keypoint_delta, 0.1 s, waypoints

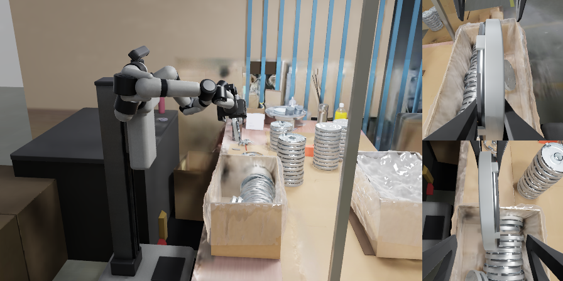R 94 462 1531, 20 70 69, 98 -17 -11, 70. L 108 499 1642, -2 43 -90, -98 16 10, 21. Camera 889, 0 34 94, 100 0 0

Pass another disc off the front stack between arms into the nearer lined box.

R501501500494500501503499501 L495481478525498498484503503
